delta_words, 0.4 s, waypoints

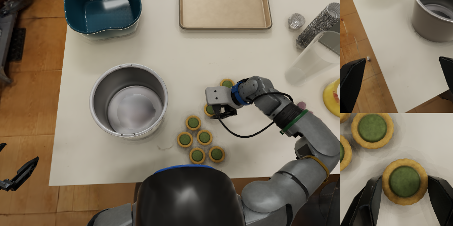R 133 643 207, -51 86 -6, -9 1 100, 48. L -332 473 49, 30 58 76, 94 -2 -35, 82. Camera 665, 0 96 29, 100 0 0

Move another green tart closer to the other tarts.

R up 20 near 35 ccw 10 tipleft 1 close 4 L right 0
